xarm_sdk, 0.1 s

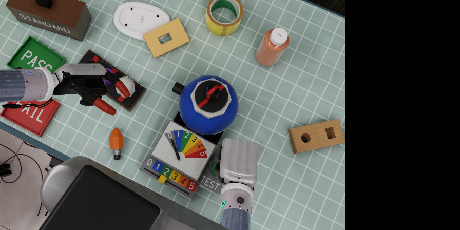R 377 -79 137, -10 39 -91, 97 24 0, 5, tips -11 83 139, -27 103 137, -27 76 81, -46 83 80, -63 89 75. L 368 161 296, 9 -100 -1, 70 7 -71, 65, tips 14 51 146, 28 131 144, 26 80 79, 43 81 74, 61 89 69. Camera 230 -36 1109, 19 10 -98, 47 -88 0
right.set_servo_cartesian([377.5, -79.5, 136.7, -179.9, -23.8, 103.7])
right.set_gripper_position(39)
right.move_thumb(-11.3, 83.0, 139.1)
right.move_index(-27.2, 102.7, 137.3)
right.move_middle(-27.3, 76.4, 81.3)
right.move_ring(-45.9, 82.6, 79.6)
right.move_little(-63.5, 88.9, 74.8)
left.set_servo_cartesian([368.3, 161.5, 296.4, -91.1, 44.4, -175.5])
left.set_gripper_position(546)
left.move_thumb(13.8, 50.7, 146.3)
left.move_index(27.9, 130.9, 144.2)
left.move_middle(25.9, 79.6, 79.0)
left.move_ring(43.2, 81.5, 74.2)
left.move_little(61.1, 89.0, 69.1)

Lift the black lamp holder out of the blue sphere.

right.set_servo_cartesian([395.1, -68.2, 180.7, -180.2, -20.7, 105.3])
right.set_gripper_position(184)
right.move_thumb(-12.0, 77.5, 142.2)
right.move_index(-27.7, 106.8, 139.8)
left.set_servo_cartesian([368.3, 161.5, 296.4, -91.1, 44.3, -175.5])
left.set_gripper_position(580)
left.move_thumb(13.8, 51.1, 146.3)
left.move_index(27.9, 130.7, 144.2)
